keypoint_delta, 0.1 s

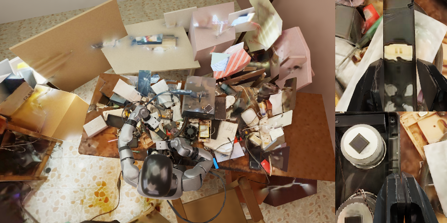R -33 1056 106, -61 79 -6, -9 0 100, 3. L -69 1044 229, 42 80 -43, -68 -3 -73, 37. Camera 1096, 1 95 31, 100 -1 0

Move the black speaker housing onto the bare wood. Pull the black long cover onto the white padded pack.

R496504499502502505502502496 L499497504528501531478498477
